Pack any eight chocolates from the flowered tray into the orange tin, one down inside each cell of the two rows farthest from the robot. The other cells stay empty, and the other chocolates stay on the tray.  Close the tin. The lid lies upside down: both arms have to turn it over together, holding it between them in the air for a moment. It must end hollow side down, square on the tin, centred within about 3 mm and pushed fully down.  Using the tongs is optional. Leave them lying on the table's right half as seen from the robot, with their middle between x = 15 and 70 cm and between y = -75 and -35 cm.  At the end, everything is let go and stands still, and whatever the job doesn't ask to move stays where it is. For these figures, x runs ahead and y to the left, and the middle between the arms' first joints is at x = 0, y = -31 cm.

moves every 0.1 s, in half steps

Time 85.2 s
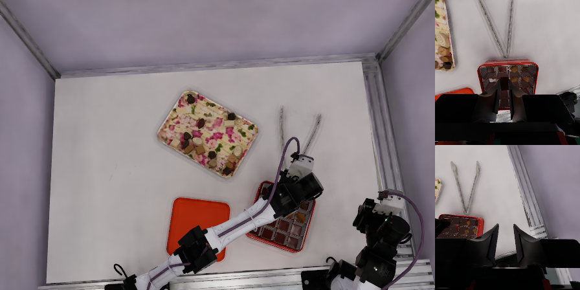C574 R611818298518558579597500478038 L556840312519587546593499463020

L490530510507488505490
L490510521509490502490
L499482525512492497490
L499476525511494495490
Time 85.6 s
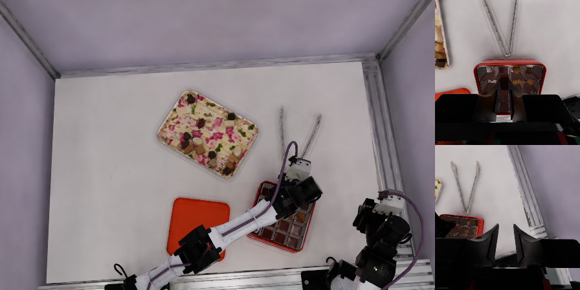C574 R611818298518558579597500478038 L555846311516588545594501465020

L497476521510494498490
L496478519510496498490
L494480518508496498490
L495480513506496499490
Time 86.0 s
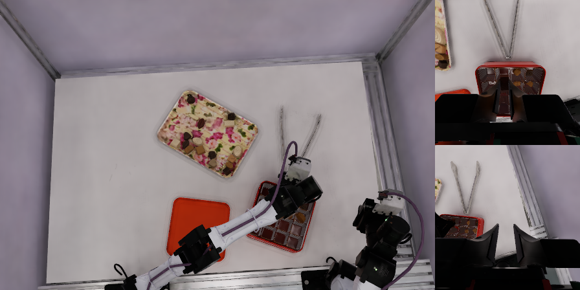C574 R611818298518558579597500478038 L555845313515587548594502466020

L496482509
L499482504
L500484500
L502486498
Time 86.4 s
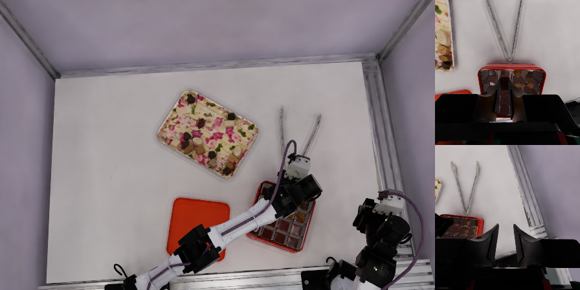C574 R611818298518558579597500478038 L555845314515586549595502468020

L499490496
L499490496
L499490496
L500492498
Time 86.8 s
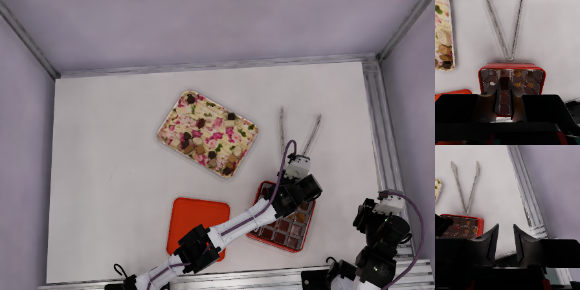C574 R611818298518558579597500478038 L554844314515586549595502468020

L500494498
L502494498
L502494498
L502494500
L502494500
L502494500
L502496500
L502496498
hold
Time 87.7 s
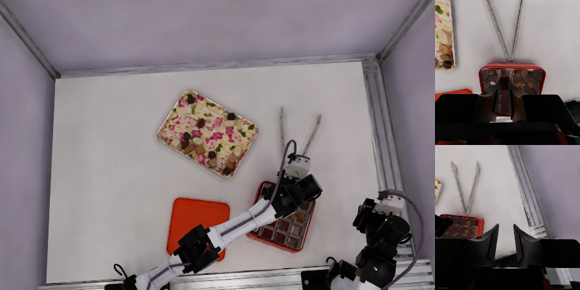C574 R611818298518558579597500478038 L554844314515586549595502468020

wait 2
L502504498
L502506498
L502506498
L502516498498502502490
L502526498497502503490
L502538498495502505490
L502550498494502508490
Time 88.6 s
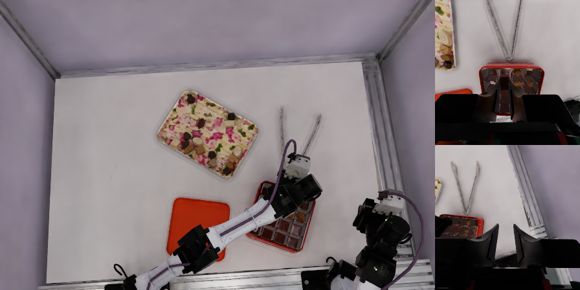C574 R611818298518558579597500478038 L555843314515586549595502468020

L502562498494502510490
L502572498494502512490
L502570498494502512490
L500570500494502512490
L500568500494502512514
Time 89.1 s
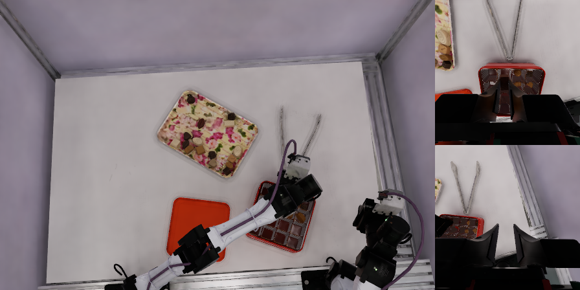C574 R611818298518558579597500478038 L555844314515586549595502467020

L500562500494502510500
L500560500494502510500
L500560500494502510492
L500556498496502509491
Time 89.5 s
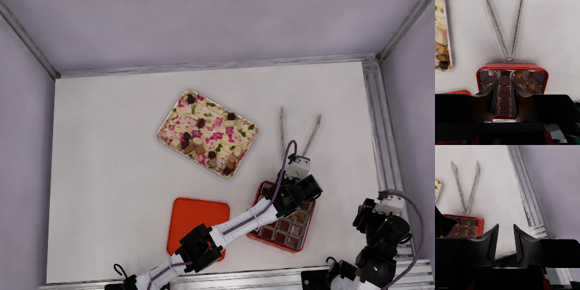C574 R611818298518558579597500478038 L555848314513587548594504467028

L502538498497502507493
L502514500
hold
L498494502
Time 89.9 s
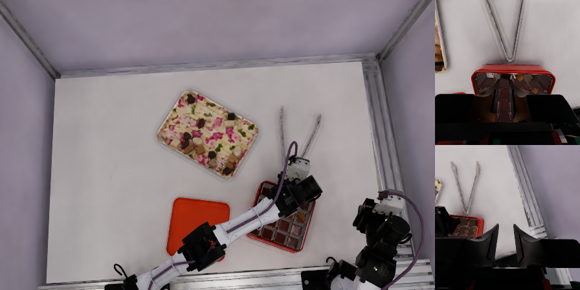C574 R611818298518558579597500478038 L555852314511588547594505467025

L498476500501500496500
L498456500503500493500
L494418501505498487500
L489382505508498482500
L444374533504482481500
L399380560500466484500
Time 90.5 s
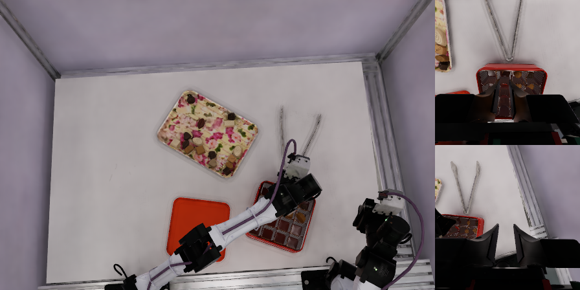C574 R611818298518558579597500478038 L553844315515586548595501469025

L355414584494452491518
L334454593487444497518
L336488582484444502514
L345504568480448502500
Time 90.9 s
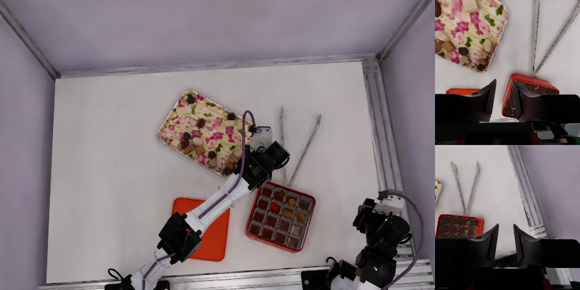C574 R611818298518558579597500478038 L529839333503588547600499496042

L352502562482450500500
L356496563483450498500
L355500566483448498500
L357504567484448500500
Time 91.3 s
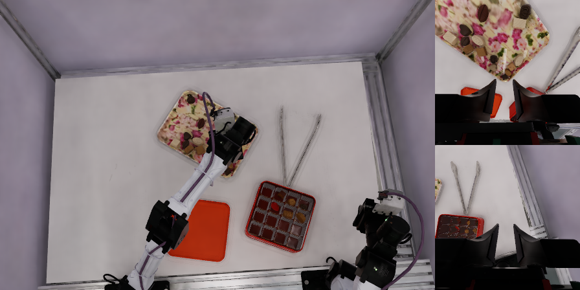C574 R611818298518558579597500478038 L509840344493591541598500518042

L380524558484454500500
L401550543482462502500
L437564512482474502500
L469560497486484501500
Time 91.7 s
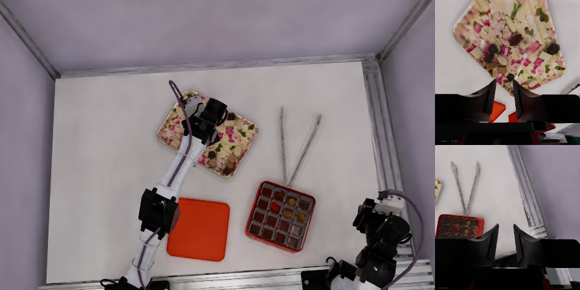C574 R611818298518558579597500478038 L489846355484593533592502540042

L495534489492492500500
L504518489
L505506495
L505506493
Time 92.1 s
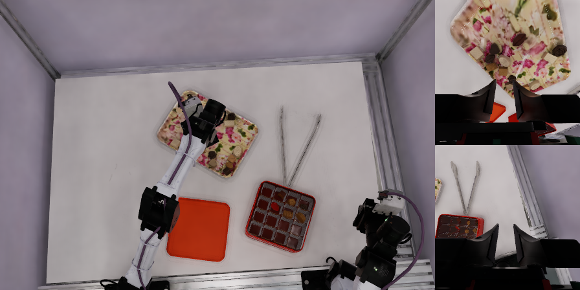C574 R611818298518558579597500478038 L489849355484593532591502541042

L502506491
L502506491
L502506491
L502506491
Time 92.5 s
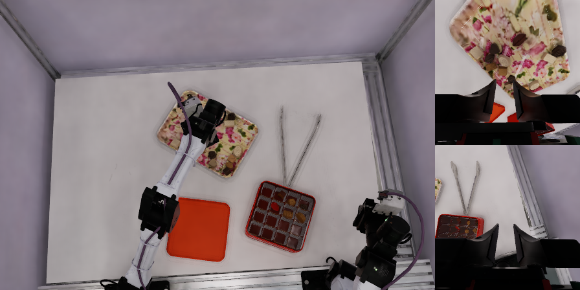C574 R611818298518558579597500478038 L489849355484593532591501542042

L500506492
L500504492
L501504494
L501500496
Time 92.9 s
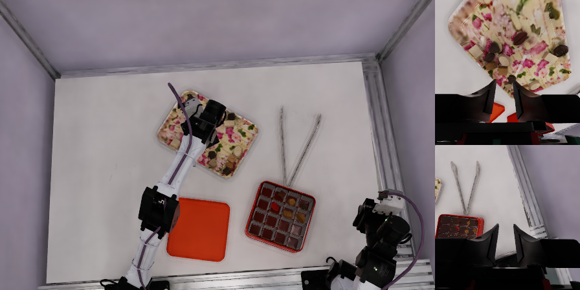C574 R611818298518558579597500478038 L489849354484594531590502543042

hold
hold
hold
hold
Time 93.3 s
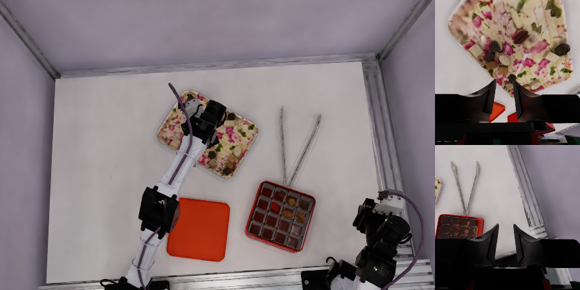C574 R611818298518558579597500478038 L489849354483594530590503543042

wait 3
L498518500498502502500
L495536497493504506500
L496554499491504506500
L496566499490502509500
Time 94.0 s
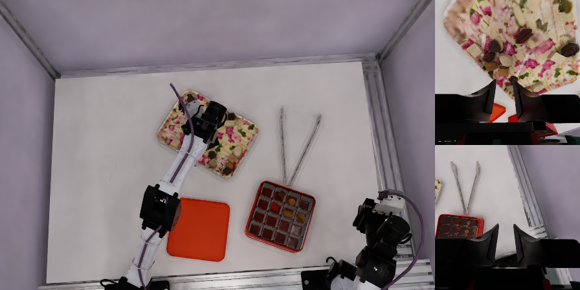C574 R611818298518558579597500478038 L489854353482595526590506543042

L496560501493502506500
L497544505497502505500
L498526509
L498520511502502502500
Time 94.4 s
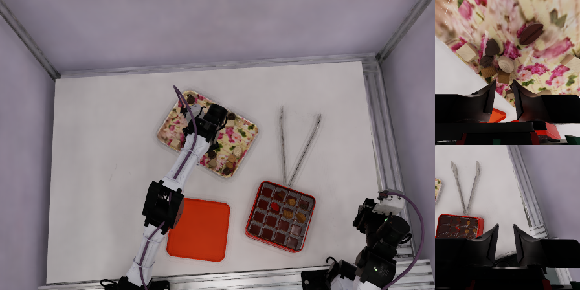C574 R611818298518558579597500478038 L489861352480595523590509542042

L497516507
L497514505
L497510505
L497508505
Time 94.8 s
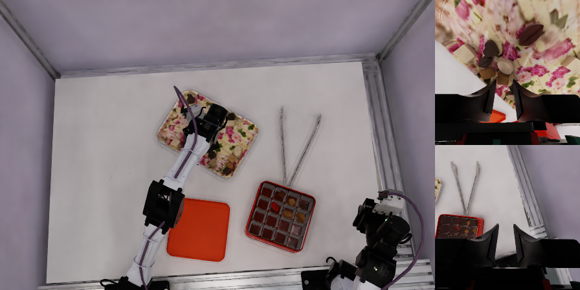C574 R611818298518558579597500478038 L489862353480595523590509542042

L497508505
L497508505
L497508505
L497508505
L497504505502502502465
L497500505502500502465
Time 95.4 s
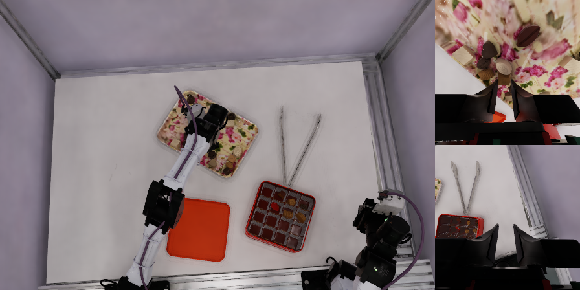C574 R611818298518558579597500478038 L489862353480595524591508541033

L494500501500500502475
L493500497498500502480
L494480501502500502480
L497460505508500498480
L503422493508506498490
L508386482507512496490
L528344463507526496490
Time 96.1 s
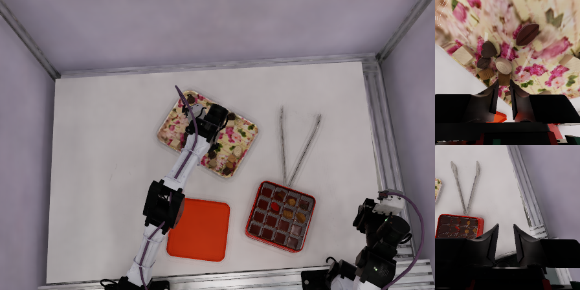C574 R611818298518558579597500478038 L490861352480595523592510539028

L550304450509540494490
L586306425512550491490
L606332398510554490490
L614384370504554491490
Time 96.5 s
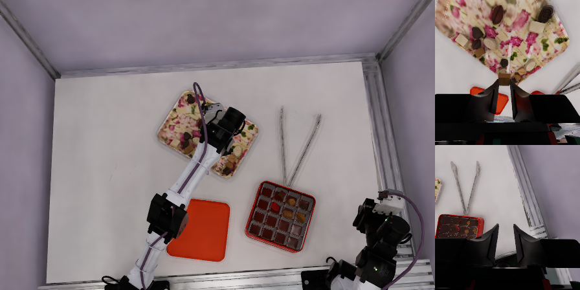C574 R611818298518558579597500478038 L503841344489594532598506517028

L617426365501552494490
L616454369499548494490
L619458383502546489490
L620454389505544487490
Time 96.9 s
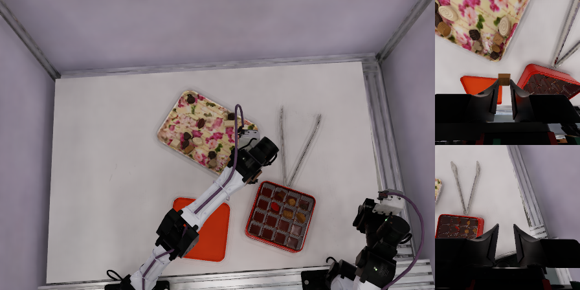C574 R611818298518558579597500478038 L520841325494595531599508493028

L619446391507544484490
L600462408507536484490
L584482426505530485490
L550496460505518487490
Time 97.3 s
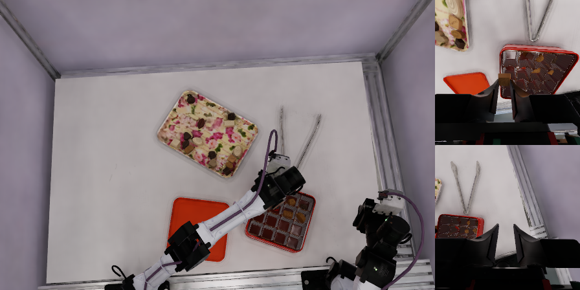C574 R611818298518558579597500478038 L539844307503595531595507469028

L527502482503510487490
L513486501505502487490
L510466508505500485490
L512448509506500482490
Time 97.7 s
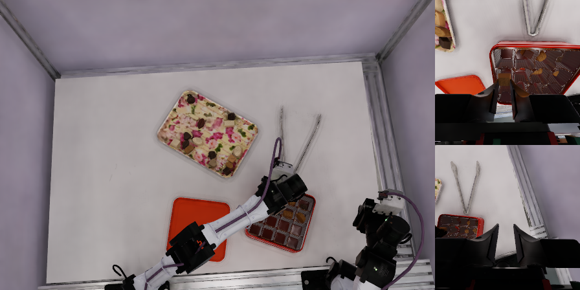C574 R611818298518558579597500478038 L540850306504595531594507467028

L510444508505500485490
L505444505505500487490
L505442503503500487490
L503446503504500489490
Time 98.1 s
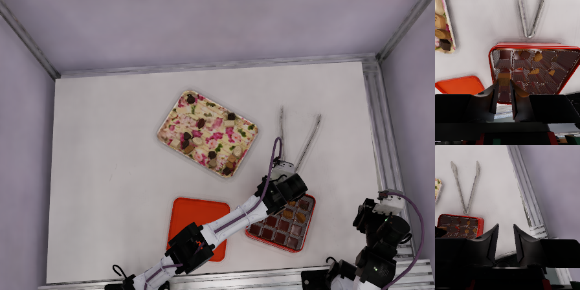C574 R611818298518558579597500478038 L541848306507595532594505467028

L503454503504500491490
L501472504
L498492502
L498504500
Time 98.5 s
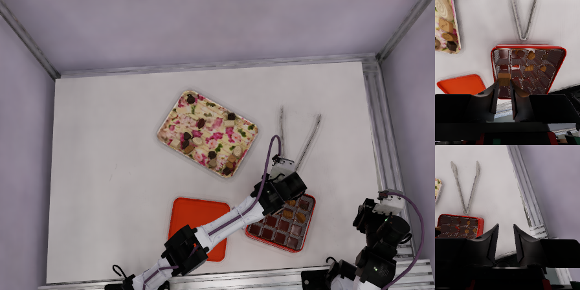C574 R611818298518558579597500478038 L542842306511594534594501467028

L498508498
L498508498
L500506500
L500506500
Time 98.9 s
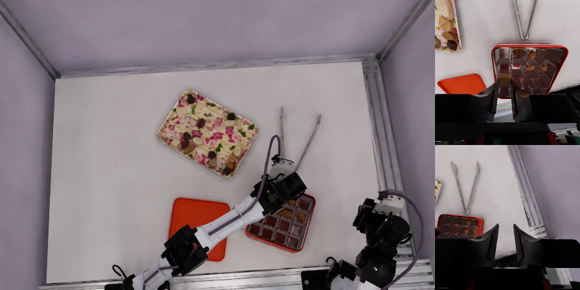C574 R611818298518558579597500478038 L541842306510594533594502467028

L500506500
L500508500
L500508500
L500508500
L500508500
L500508500
L500508500
L500508500
L500508500
L500508500
L498520500499498504490
L496532501497498507490
L497544503496498509490
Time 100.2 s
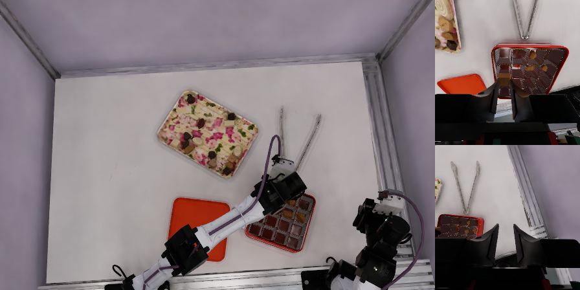C574 R611818298518558579597500478038 L541843306509594533594502467028

L497550503496498509490
L497550503496498509490
L498544502497498507490
L499530504
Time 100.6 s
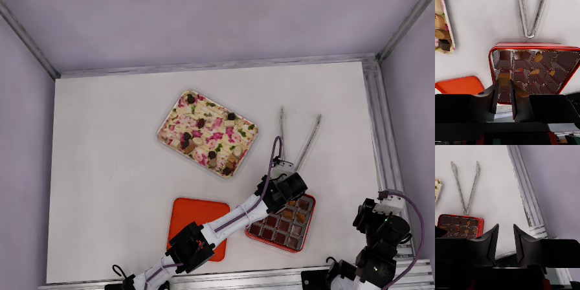C574 R611818298518558579597500478038 L541849306505595530594505467028

L499520504
L497514503501498504514
L497510503
L497510503
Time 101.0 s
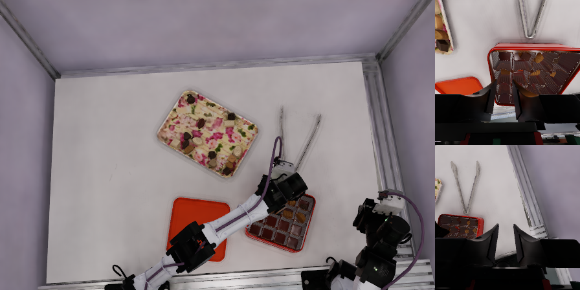C574 R611818298518558579597500478038 L541850306505595530594505467040

L497510503500498502492
L497510503500498502491
L497506503500498502493
L497504503
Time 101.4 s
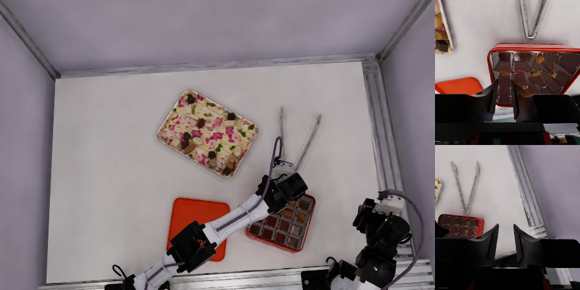C574 R611818298518558579597500478038 L541851306504595530594506467032

L498504500
hold
L500476500503498495500
L500452500504498491500
L491414512509498484500
L481378527513498477500
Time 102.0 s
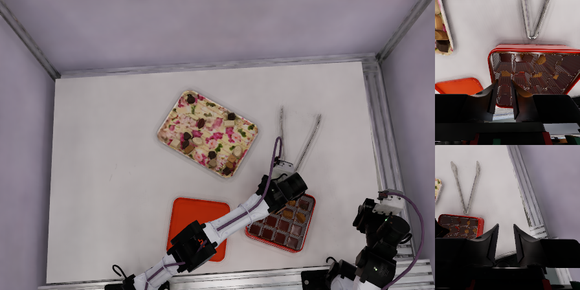C574 R611818298518558579597500478038 L540851307504595531594507467032

L451374573517496478500
L423384614520494479500
L402422639519496485506
L396460649516498490506
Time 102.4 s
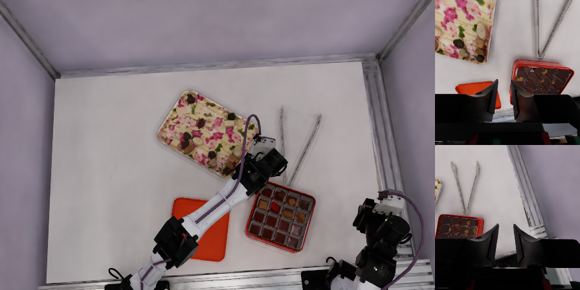C574 R611818298518558579597500478038 L530839322508592539597502475033

L403482643515502493505
L416486638516506490500
L425494640516508490500
L428502645516508490500
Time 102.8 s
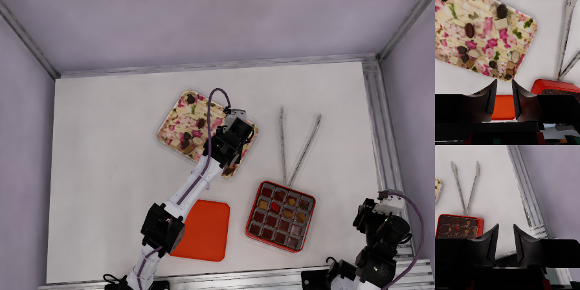C574 R611818298518558579597500478038 L509839347506589545598503482037

L428508654517508492500
L429506656519506492500
L439512637517508492500
L451520618517508492500
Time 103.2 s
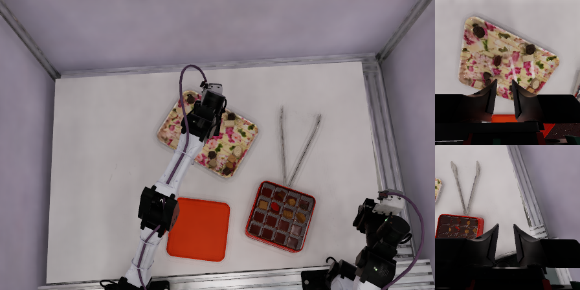C574 R611818298518558579597500478038 L493845371504586550599503486037

L478528573513512493500
L500532543509512494500
L519514522508512492500
L530500516508512492500
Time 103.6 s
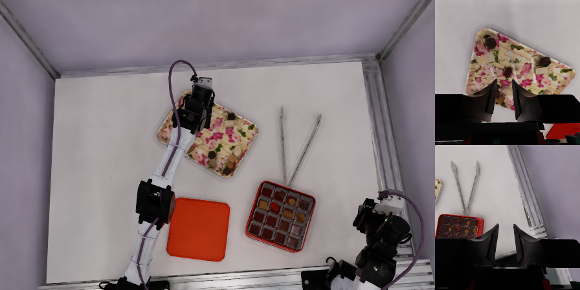C574 R611818298518558579597500478038 L487850378504585552599503486037

L529496510506512492500
L526494506505510493500
L526496504503510493500
L525496502503510493500
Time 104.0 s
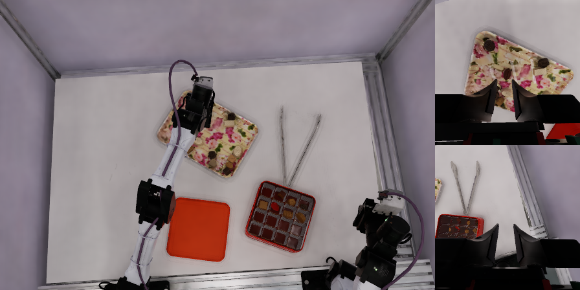C574 R611818298518558579597500478038 L488850378506585553599502485037

L521496501503508495500
L517494502503506497500
L512496499
L508496498
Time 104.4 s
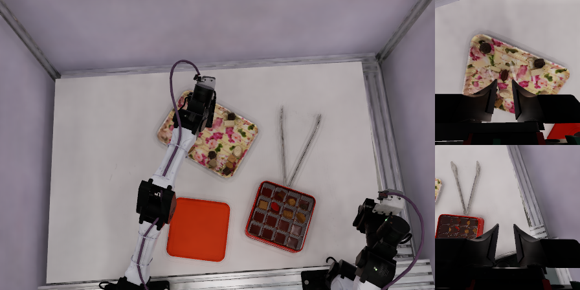C574 R611818298518558579597500478038 L490850379509584554598501482037

L503498497
hold
L496496499
L496494501
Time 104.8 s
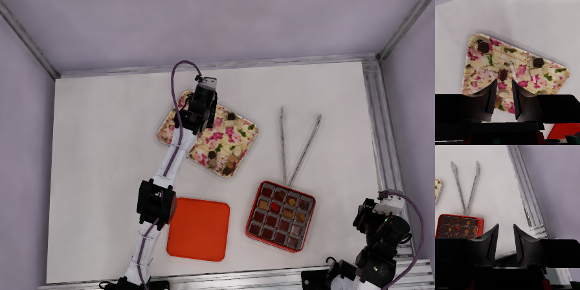C574 R611818298518558579597500478038 L491851379509584553598501482037

L498494500
L498494500
L498494500
L498494500
L498494500
L498494500
L498494500
L498494500
L498494500
L498494500
L500494500
L494498499499478494500
L487502497497456488500
L487516497496458491500
L487530497493468495500
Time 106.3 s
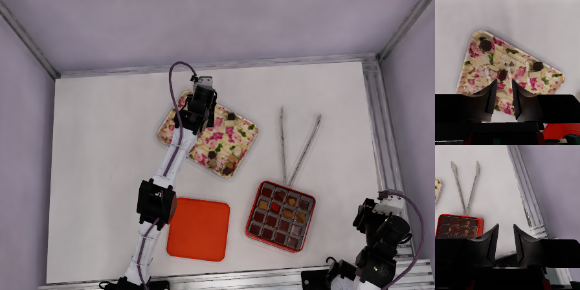C574 R611818298518558579597500478038 L490851379506584554600497494037

L489546496492480500500
L491562496489488505500
L491572496489492505500
L491580496487494507500
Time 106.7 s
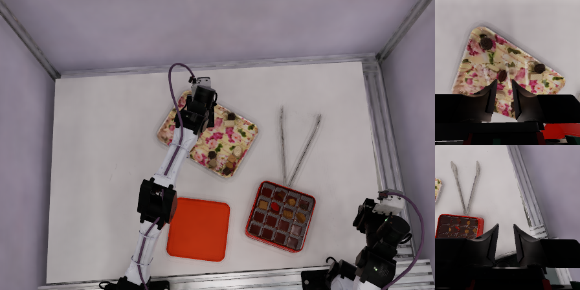C574 R611818298518558579597500478038 L490854378504585553600496498037

L491572496489494507500
L491562498493494506500
L492548500495494503500
L492540502497494503500
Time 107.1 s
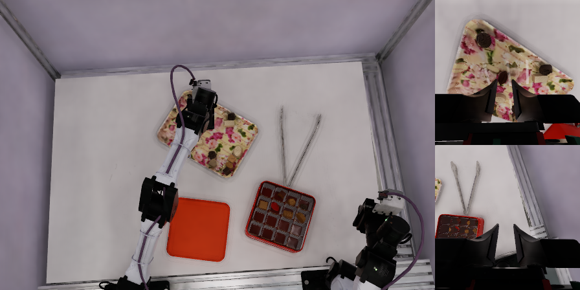C574 R611818298518558579597500478038 L490858378504586550600497498037

L492536502497494503500
L492536502497494503500
L492538500497494503500
L492538502497494503500
L492536500495496503500
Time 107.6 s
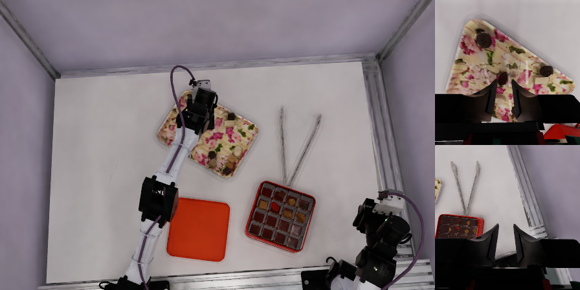C574 R611818298518558579597500478038 L490859378503586551600497499037

L494530499495498503500
L496514499
L500506498
L499506496
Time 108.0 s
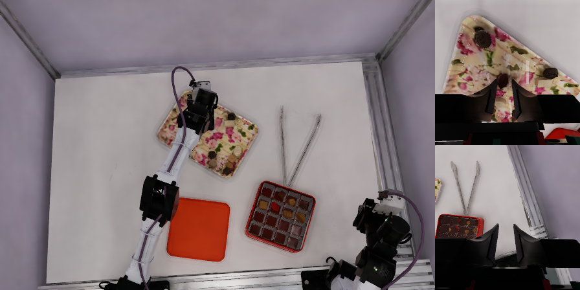C574 R611818298518558579597500478038 L490862378502587550600498500037

L499506496
L499504496498500500470
L501500496498500500470
L501500494498500500478
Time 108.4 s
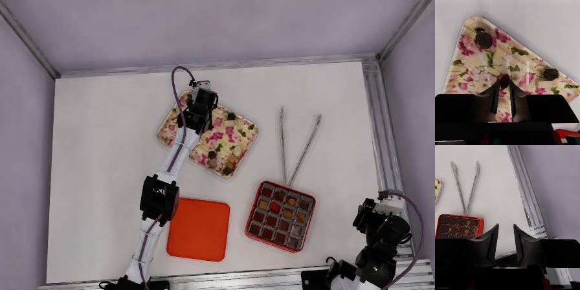C574 R611818298518558579597500478038 L489862379501586550600498500024

L501500494498500500484
L502478498502500498484
L500456502505500497484
L511414485505504497490
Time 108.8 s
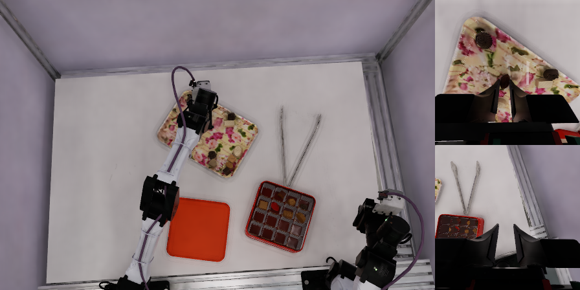C574 R611818298518558579597500478038 L489862379501587550600499501025

L522372470503508497490
L546334442502514498490
L575302424503520497490
L608332387502524498490
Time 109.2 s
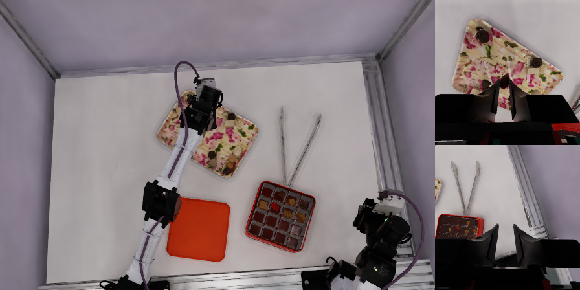C574 R611818298518558579597500478038 L495847374503587550600499496025

L623374355496526501490
L622432333489524505490
L620442340493520504490
L615438357500516500490
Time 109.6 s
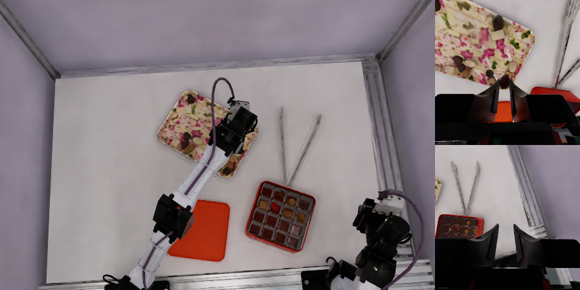C574 R611818298518558579597500478038 L517843349506591540598502480025

L611432366503514497490
L609428367505512495490
L606430363503512495490
L591448379503510495490
